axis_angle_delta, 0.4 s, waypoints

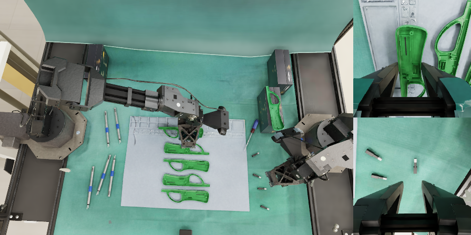R -123 -306 58, -1 2 -100, 30 -95 -2, 25. L 19 6 33, -1 2 -100, -100 -2 1, 30. Camera -236 27 890, 33 2 -94, 5 -100 0

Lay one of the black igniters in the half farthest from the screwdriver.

right position: 0.3 -0.4 -0.4; rotation: -0.66 -0.75 -0.06 0.8; gripper: 2.5
left position: -0.4 -0.7 0.6; rotation: -0.95 -0.21 -0.23 1.5; gripper: 1.9
